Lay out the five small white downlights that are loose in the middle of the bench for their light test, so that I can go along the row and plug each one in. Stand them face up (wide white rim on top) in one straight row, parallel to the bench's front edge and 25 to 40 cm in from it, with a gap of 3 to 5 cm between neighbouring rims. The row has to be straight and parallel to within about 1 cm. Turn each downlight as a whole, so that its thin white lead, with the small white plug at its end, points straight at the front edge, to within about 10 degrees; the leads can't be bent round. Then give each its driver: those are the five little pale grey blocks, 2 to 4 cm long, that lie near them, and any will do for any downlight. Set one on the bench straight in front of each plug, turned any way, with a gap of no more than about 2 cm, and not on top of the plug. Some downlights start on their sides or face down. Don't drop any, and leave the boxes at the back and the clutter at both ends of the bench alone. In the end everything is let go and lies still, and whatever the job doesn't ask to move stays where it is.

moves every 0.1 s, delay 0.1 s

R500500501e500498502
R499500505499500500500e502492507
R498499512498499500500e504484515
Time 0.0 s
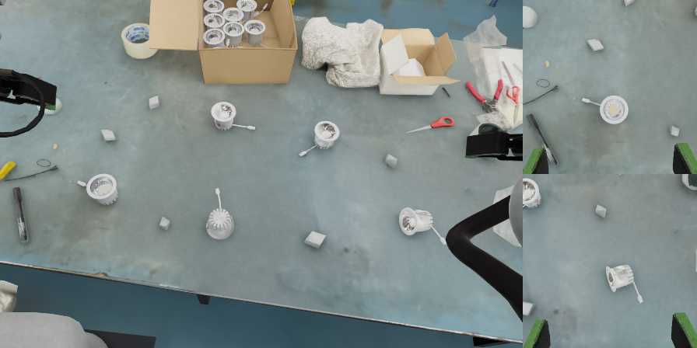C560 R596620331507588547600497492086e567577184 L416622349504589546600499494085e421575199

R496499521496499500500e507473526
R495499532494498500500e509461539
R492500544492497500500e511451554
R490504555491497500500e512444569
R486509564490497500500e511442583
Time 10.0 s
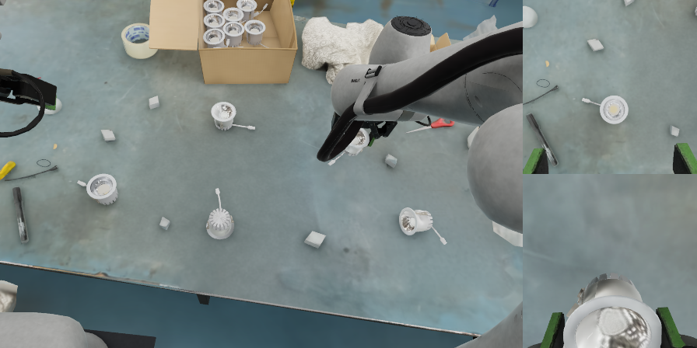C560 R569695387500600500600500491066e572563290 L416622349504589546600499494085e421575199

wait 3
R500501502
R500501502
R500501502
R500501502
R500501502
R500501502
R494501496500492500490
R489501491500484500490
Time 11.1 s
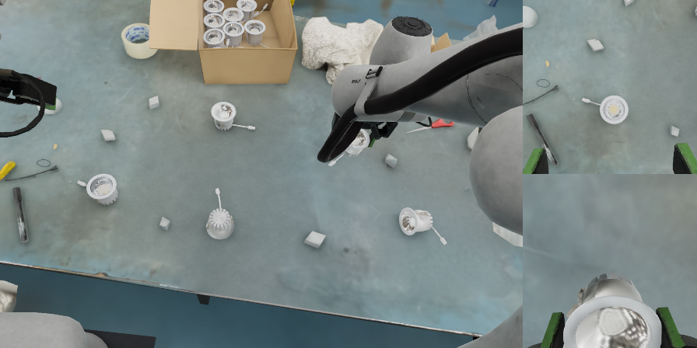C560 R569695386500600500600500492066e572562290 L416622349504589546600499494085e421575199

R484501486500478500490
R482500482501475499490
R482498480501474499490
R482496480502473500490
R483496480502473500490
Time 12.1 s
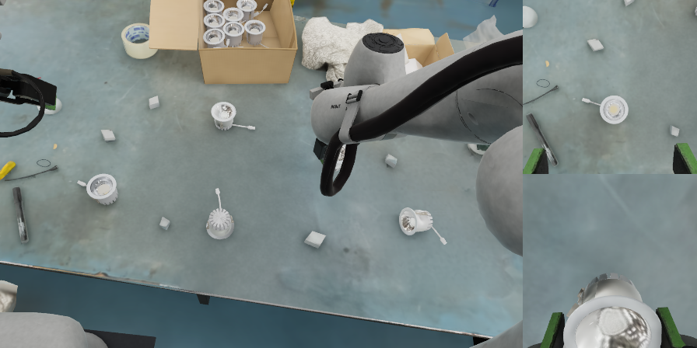C560 R557697375501600498588500548066e570560285 L416622349504589546600499494085e421575199

R495518493503489501490
R497515498502492500490
R498514500502495500490
R498513503502497501490
R497513504502498501490
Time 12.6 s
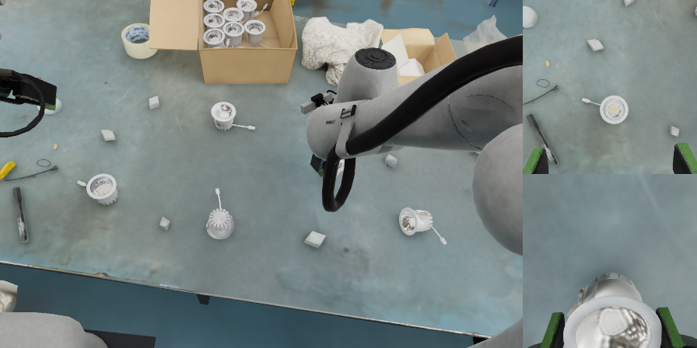C560 R555702372502600498582500557066e570560286 L416622349504589546600499494085e421575199

R497513503502498501490
R498514503502498501490
R498514504
R498512504
R499508504
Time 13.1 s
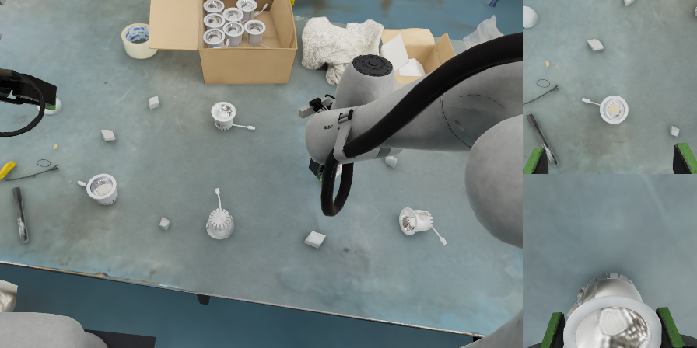C560 R555706372501600499582500557066e570561288 L416622349504589546600499494085e421575199

R499505504
R499503504
R499502504
R499503504
R499503503
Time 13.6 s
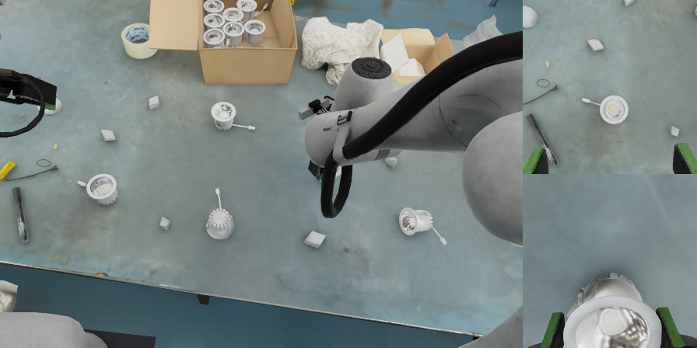C560 R555707372501600499582500558066e570562289 L416622349504589546600499494085e421575199

R500503501
hold
hold
hold
hold
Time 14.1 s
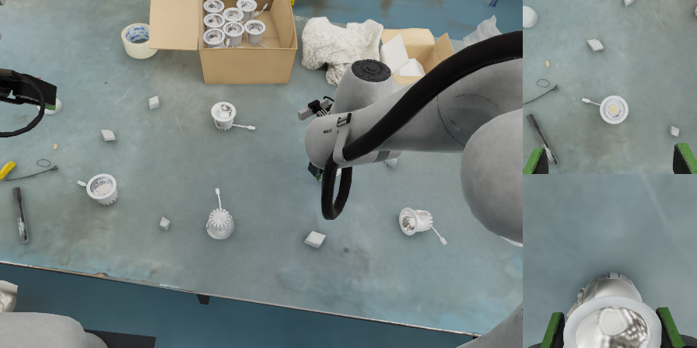C560 R555708373501600500581499558066e570562290 L416622349504589546600499494085e421575199

hold
hold
R500499500500500500520
R500498500500500500520
R500498500500500500520
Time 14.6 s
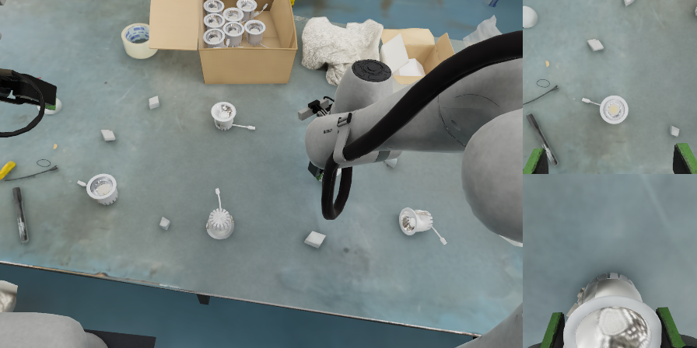C560 R555708373501600500581499558069e570562290 L416622349504589546600499494085e421575199

R500498500500500500513
R500497500500500500505
R500496500
R500482500
R500469500
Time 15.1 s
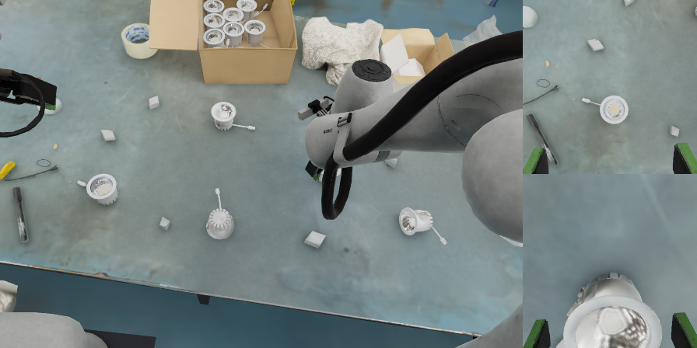C560 R554708373500600501581499558086e570562289 L416622349504589546600499494085e421575199

R494457502499497500500
R488450502498494499500
R477457507498488500500
R468469511498484500500
R462484514497481500500
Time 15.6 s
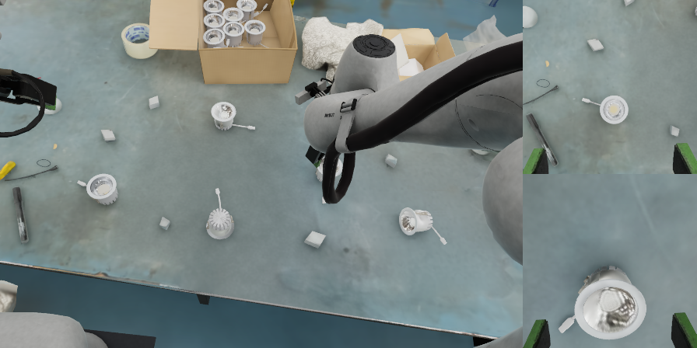C560 R551694376501600503576497565086e570558283 L416622349504589546600499494085e421575199

R459495516496480500500
R458501519496479500500
R458505522496479500500
R458507524497479499500
R458507525497478499500
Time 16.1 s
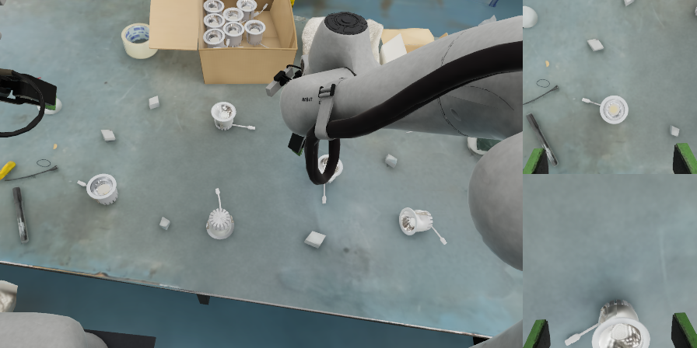C560 R537689382500600503556497583086e568560286 L416622349504589546600499494085e421575199

R458507525497478499500
R457507525496478499500
R457506526496478499500
R457506526497478498500
R457507526497478498500
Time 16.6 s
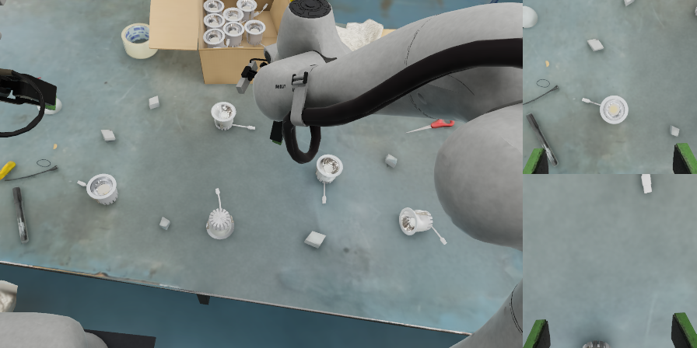C560 R523690391499600503531497595086e565566294 L416622349504589546600499494085e421575199

R456507526497478498500
R456507525497478499500
R456507526497478499500
R456507526497478499500
R456508526497478498500
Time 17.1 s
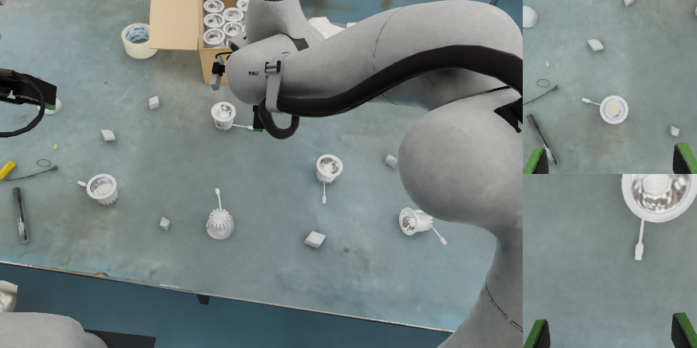C560 R508689400499600503503497600086e560574302 L416622349504589546600499494085e421575199

R467508519497485498500
R469509518497486499500
R472508516497487499500
R473507515497487499500
R478507511498491498500
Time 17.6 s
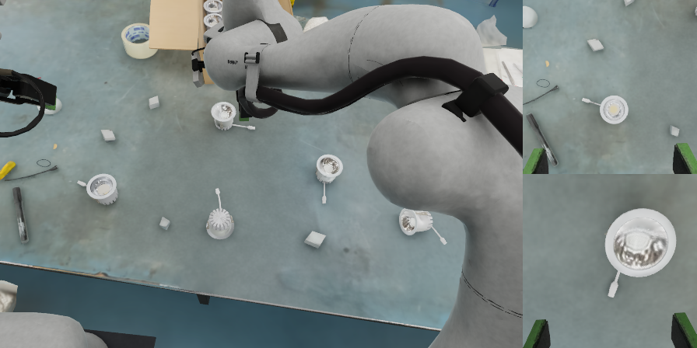C560 R498690407499600502482498598086e556582309 L416622349504589546600499494085e421575199

R480507509498492498500
R481507507498492498500
R482506506497492498500
R484506506497493498500
R485506505498494498500
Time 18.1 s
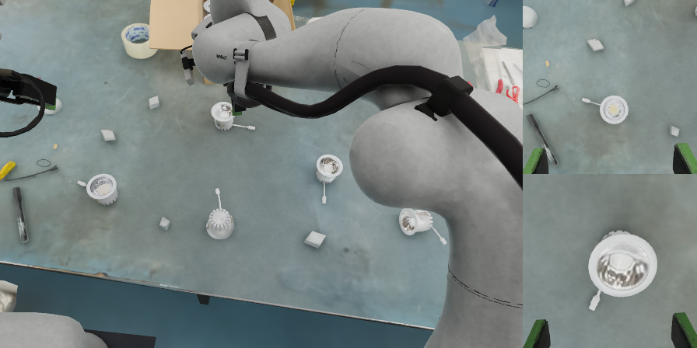C560 R492690410499600502472498596086e554588312 L416622349504589546600499494085e421575199

R485507505498494499500
R485507504498495499500
R486506503498495498500
R489506501498496498500
R491506499498498498500
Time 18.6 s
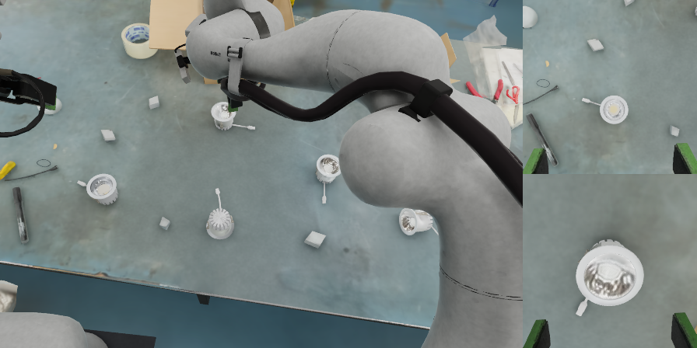C560 R489690413499600502466497594086e552591313 L416622349504589546600499494085e421575199

R493506498497499498500
R494506498497499498500
R495506498498499498500
R494506497
R495506497
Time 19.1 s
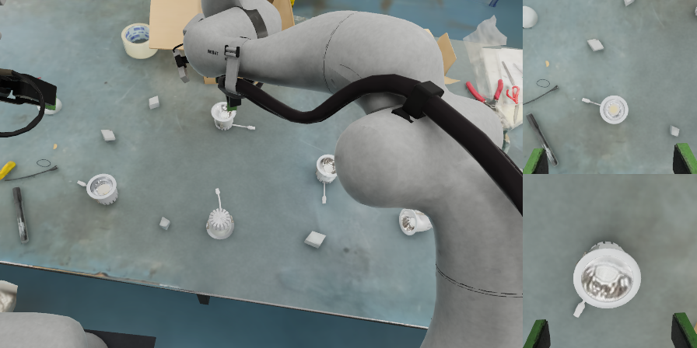C560 R488690413499600501465499594086e551593314 L416622349504589546600499494085e421575199

R496504499
hold
R501500502
R503499502
R503499501
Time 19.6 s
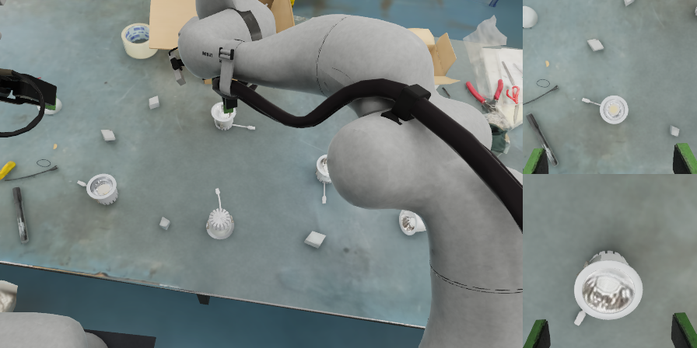C560 R486692413500600500465500593086e549595315 L416622349504589546600499494085e421575199

R502499499
hold
R500499498
R501499498
R501499499
R501499499
R501499499
R501499499
R501499498
R501507498
R501515498
R500523498
R499528500
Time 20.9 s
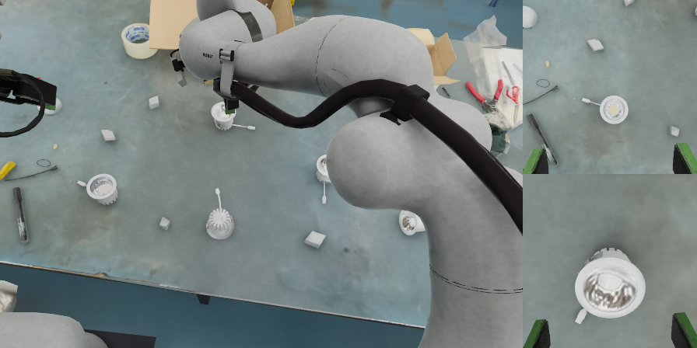C560 R488693412501600499465501594086e549596315 L416622349504589546600499494085e421575199

R497531502
R496533504
R495535505
R495535505
R495527505
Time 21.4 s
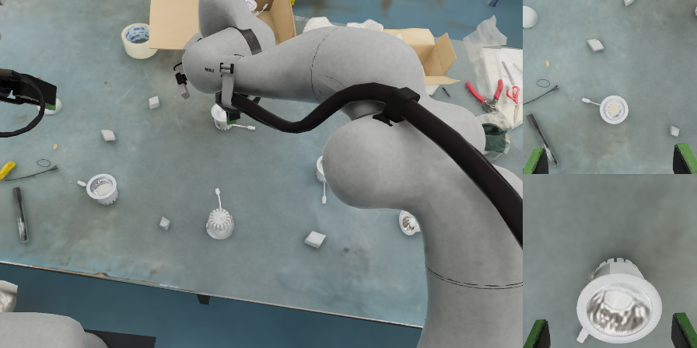C560 R488703411502600499464502593086e549598316 L416622349504589546600499494085e421575199

R495518505
R494510506
R494505506
R494504506
R495504506
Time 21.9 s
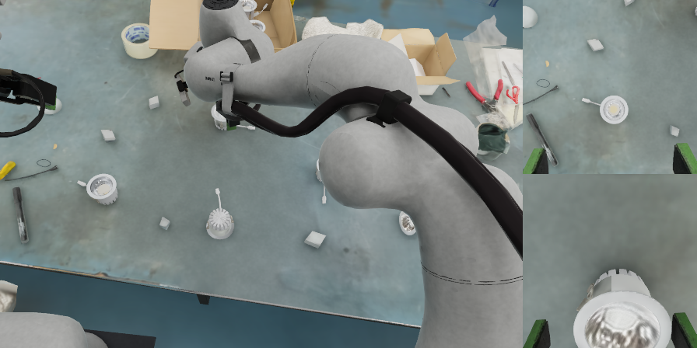C560 R488707411501600499464502593086e548601317 L416622349504589546600499494085e421575199

R496505505501501502460
R497505504501501501460
R498504503500501501460
R498502502500501501460
R499501501500501501460
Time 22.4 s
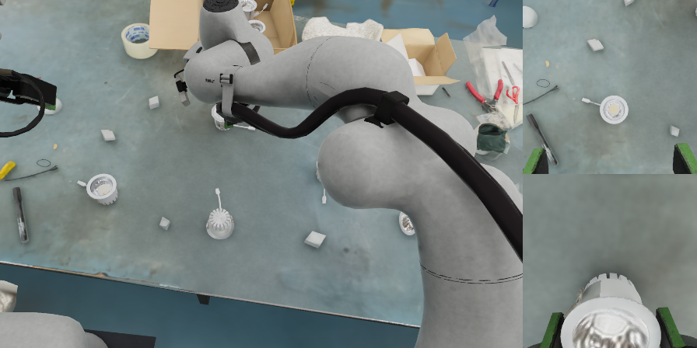C560 R487708412500600500464500593066e548601317 L416622349504589546600499494085e421575199

R499501501500500500460
R499501500500500500460
hold
R499488500
R499476500
R499464500
R501454497
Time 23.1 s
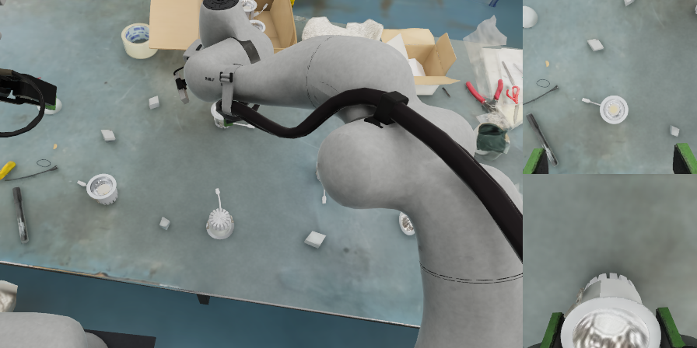C560 R487706414500600501465498594066e548601317 L416622349504589546600499494085e421575199

R504461493
R505470490497500499490
R506482488496500499490
R506489488496500499490
R506492488496500499490
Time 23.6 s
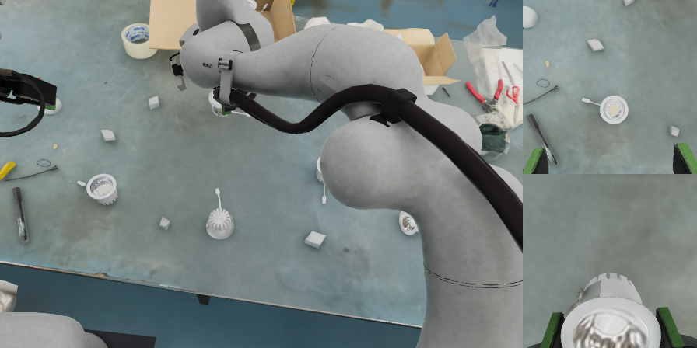C560 R486698415500600503465497594066e548599316 L416622349504589546600499494085e421575199

R505492489496500500490
R504491490497500500490
R503492492
R502495493
R501498494
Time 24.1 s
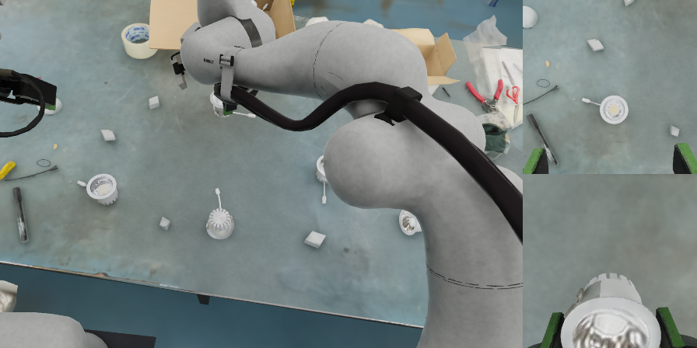C560 R487696414500600501465500594066e549597316 L416622349504589546600499494085e421575199

R500501496
R500502499
hold
R500501502
R499500503
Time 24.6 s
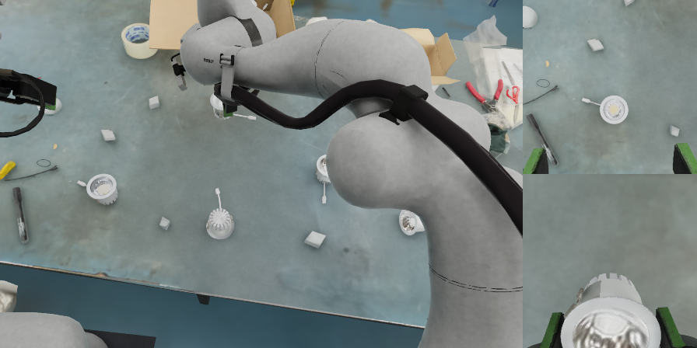C560 R487696412500600499465501594066e549596315 L416622349504589546600499494085e421575199

R499500503
R499500502
R499500502
R499500502
R499500502
R499500502
R499500502
hold
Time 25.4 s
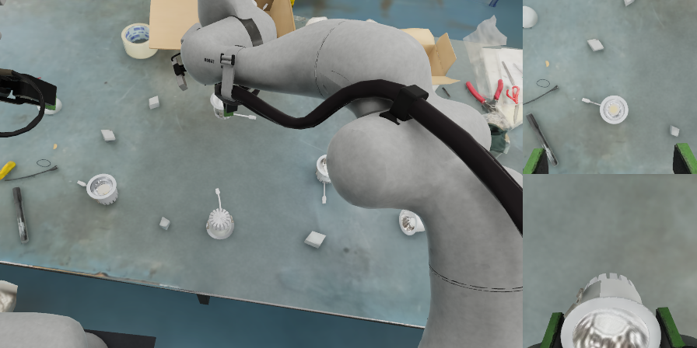C560 R487696412500600500465500594066e549596315 L416622349504589546600499494085e421575199

hold
hold
R498501496500508500490
R497501490500515500490
R496501486500522499490
R496500482500525498490
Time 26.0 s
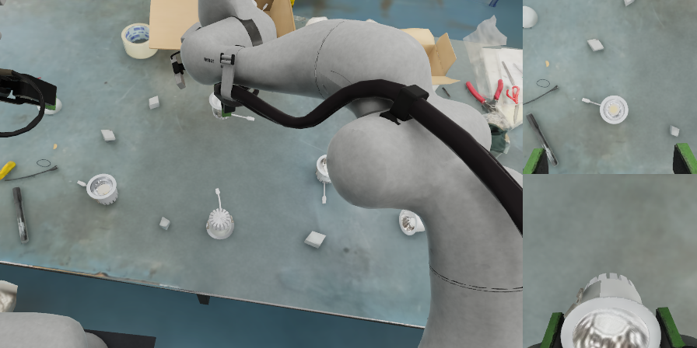C560 R486696411498600499471500596066e549595315 L416622349504589546600499494085e421575199

R496499480500527498490
R497498479501528498490
R498498479501528498490
R499498479501528497490
R499498478500528497490
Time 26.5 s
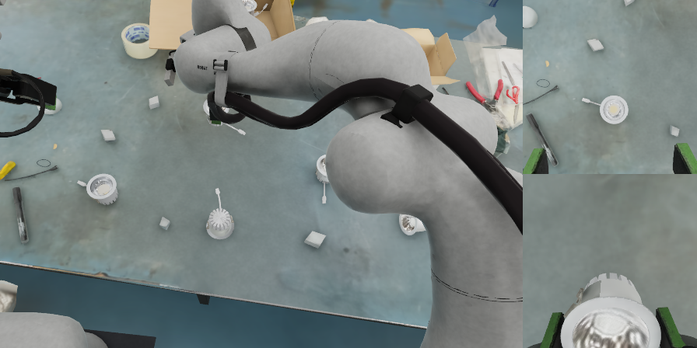C560 R483696406498600499502501600066e548592312 L416622349504589546600499494085e421575199

R499498479500528497490
R499499479501528498490
R499499479501528498490
R499499479501528498490
R499498478500528497490
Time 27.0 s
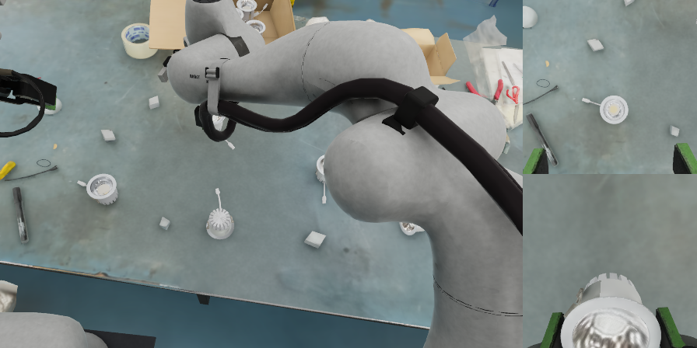C560 R481696399498600499535502594066e546587309 L416622349504589546600499494085e421575199

R498498478501528497490
R498498479501528498490
R498499479501528498490
R498499478500528498490
R499499478500528498490
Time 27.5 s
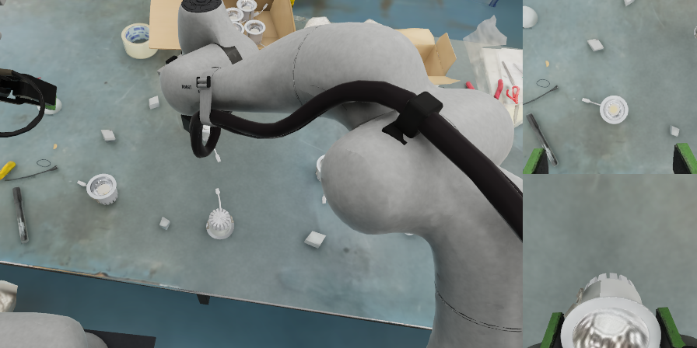C560 R478696393498600499564502577066e544583305 L416622349504589546600499494085e421575199

R498499479501528498490
R498502479501528498490
R497506478501528498490
R498514481500523498490
R500519485500517498490
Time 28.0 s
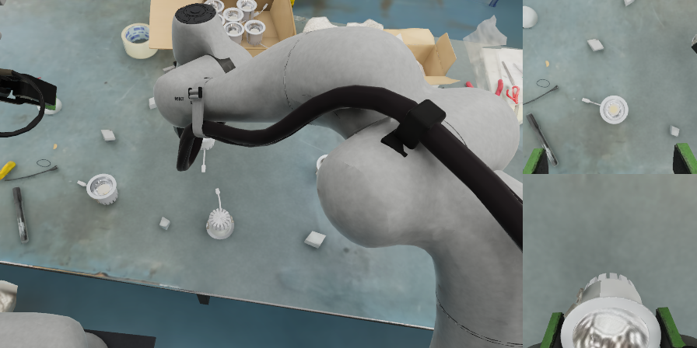C560 R476697387498600499585502552066e542581302 L416622349504589546600499494085e421575199

R501520490500512498490
R501517494501508498490
R500516497501505499490
R498515498501504499490
R497515498500503499490
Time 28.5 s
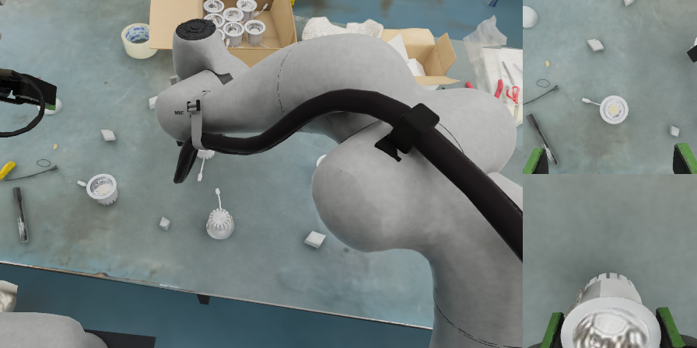C560 R477702384498600499591502542066e541581301 L416622349504589546600499494085e421575199

R497515498
R497516499
R497516499
R496514499
R496511499
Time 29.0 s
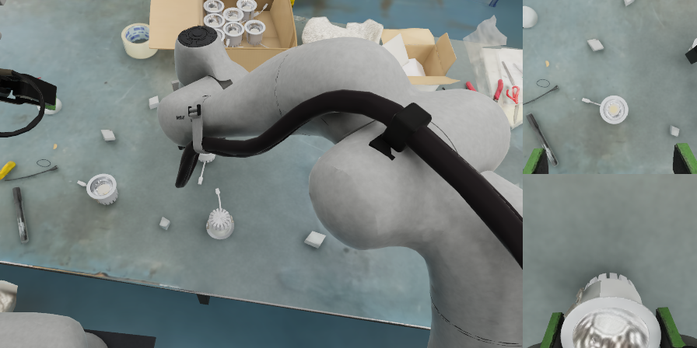C560 R477706383498600499591502541066e541582302 L416622349504589546600499494085e421575199

R496508500
R496506500
R496505500
R496505500
R497504501
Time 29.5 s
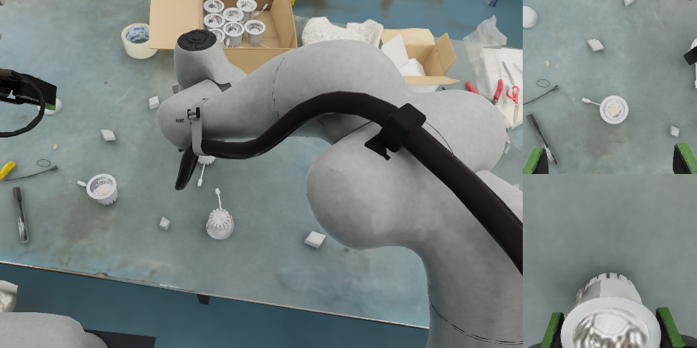C560 R477707383499600499591502540066e540583302 L416622349504589546600499494085e421575199

R498503502
R500501503
R501500503
R501499502
hold
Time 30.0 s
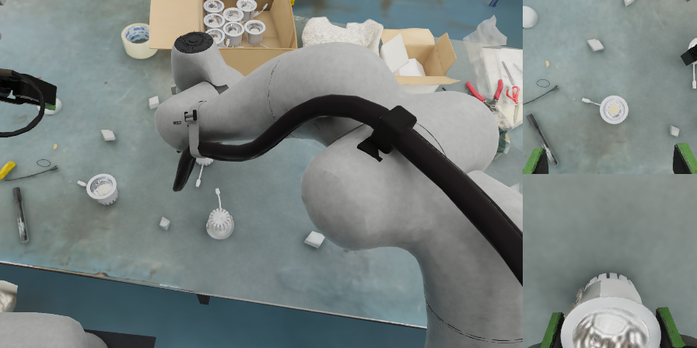C560 R476708383499600499592501540066e539584302 L416622349504589546600499494085e421575199

hold
hold
hold
R501500499500499499520
R501500499500500499520
R501500499500500499520
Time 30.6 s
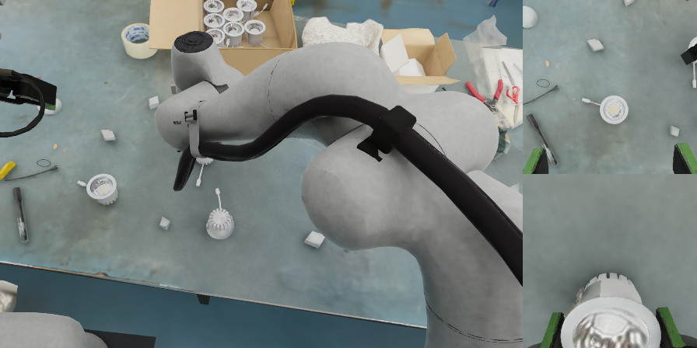C560 R476708384499600499592501540069e539584302 L416622349504589546600499494085e421575199

R500499499500500500513
R500498499
R500497499
R500483499
R500470498
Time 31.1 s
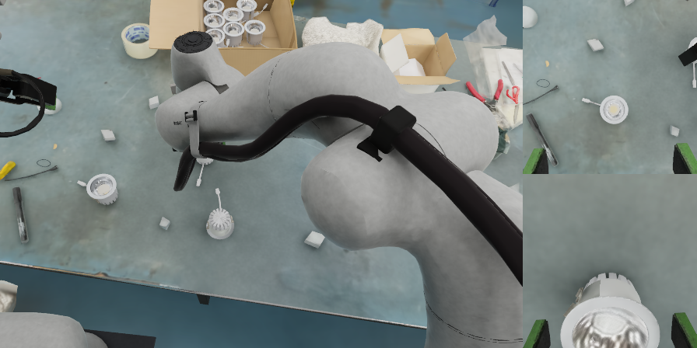C560 R476708384499600500592501540086e539583302 L416622349504589546600499494085e421575199

R506465490504494502500
R512464480507489504500
R519473470511484506500
R525482463513480508500
R530490459513479510500
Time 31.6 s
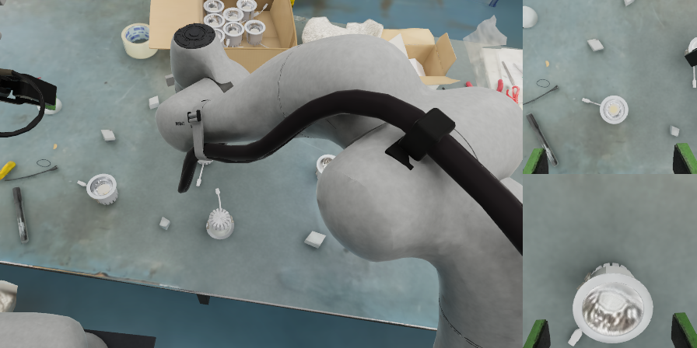C560 R476699383496600508588500548086e542576297 L416622349504589546600499494085e421575199

R532493457513478510500
R533494458513478511500
R533493459513478512500
R532492460513478512500
R533491461512479513500
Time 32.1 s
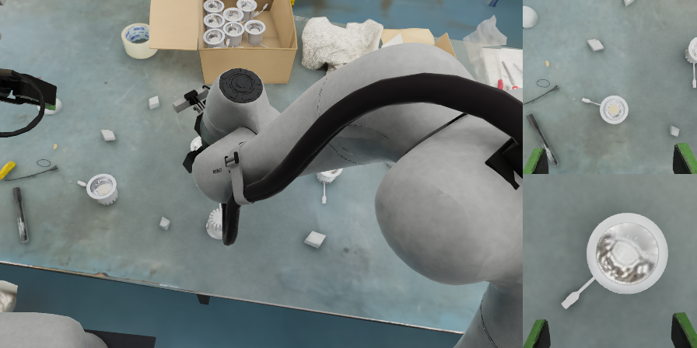C560 R481699371478595521572501569086e552567291 L416622349504589546600499494085e421575199

R533491463512480513500
R533492465512480513500
R533494467512480514500
R530497468511480515500
R525498468510480516500
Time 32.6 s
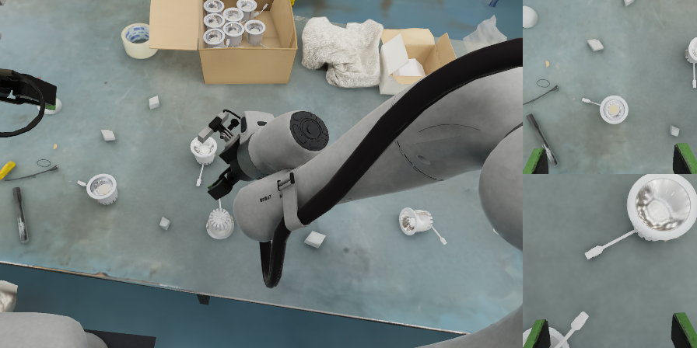C560 R490697359457587525552502585086e572564292 L416622349504589546600499494085e421575199

R520499468509480518500
R516497468507480520500
R514496468506479521500
R512493470506481521500
R509492474505483520500
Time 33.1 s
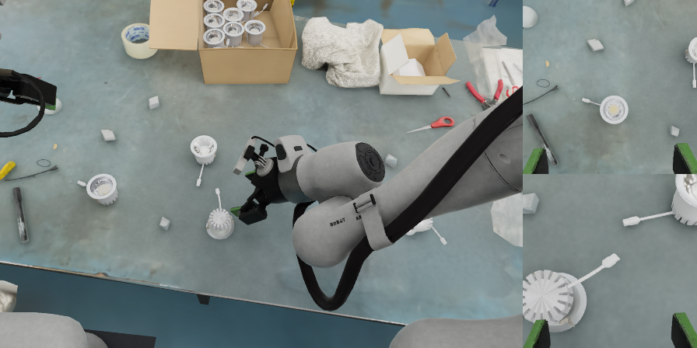C560 R499698348438576519530501596086e601574297 L416622349504589546600499494085e421575199

R505492476503485518500
R500492482502489514500
R498491485502491512500
R498492486502491510500
R499493486503491508500
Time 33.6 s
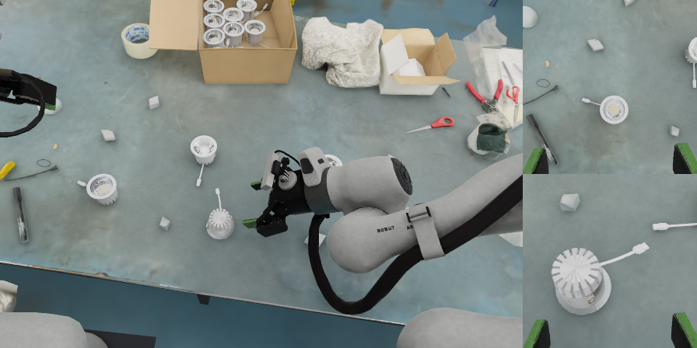C560 R502698342424564511516502599086e627593294 L416622349504589546600499494085e421575199

R501493487503492508500
R503493488503492508500
R503493488502492508500
R502492490502493507500
R500492493502495505500
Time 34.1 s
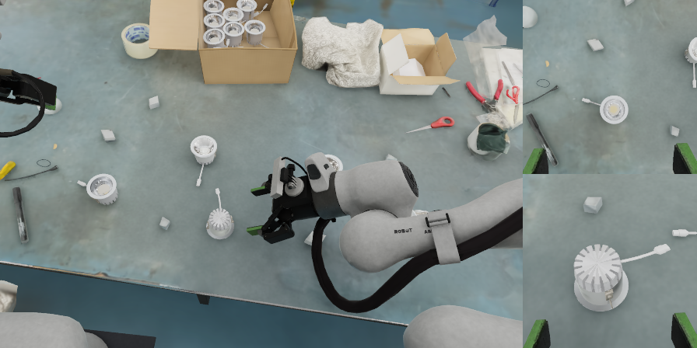C560 R504698338420559505508502600086e637603290 L416622349504589546600499494085e421575199

R498492496503497504500
R498494496503497502500
R498495496503497501500
R499496497502498501500
R500497497
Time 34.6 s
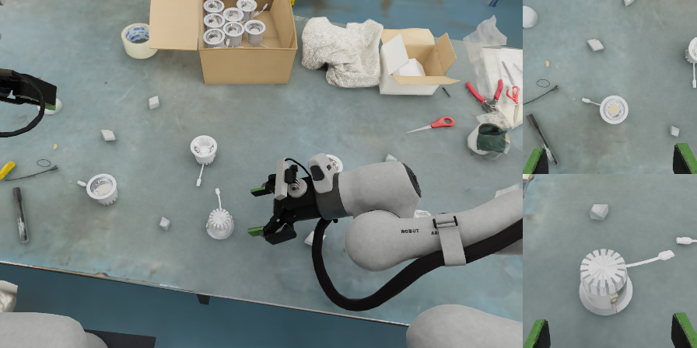C560 R503696337417556504505501600086e640608287 L416622349504589546600499494085e421575199

R501498497
R501498497
R501498497
R501499498
R500500498
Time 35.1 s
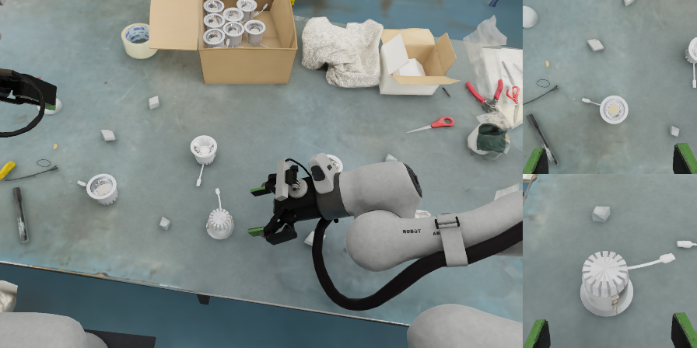C560 R503696337417556503504500600086e641608286 L416622349504589546600499494085e421575199

hold
hold
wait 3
R493507500
R487513500500499500500
R480519500
